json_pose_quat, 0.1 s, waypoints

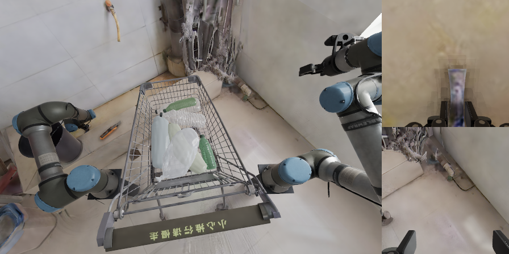R 372 -544 842, 49 -1 -87, -3 -100 0, 87. L 543 932 29, 0 -1 -100, -17 -99 1, 23. Camera -149 -21 1429, 44 0 -90, -3 -100 -2
{"right": {"position": [0.372, -0.544, 0.842], "rotation": [0.004, 0.968, -0.016, 0.251], "gripper": 0.087}, "left": {"position": [0.543, 0.932, 0.029], "rotation": [0.004, 0.996, -0.085, 0.002], "gripper": 0.023}}

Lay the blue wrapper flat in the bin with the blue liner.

{"left": {"position": [0.545, 0.934, 0.055], "rotation": [0.001, 0.996, -0.085, -0.001], "gripper": 0.000}}
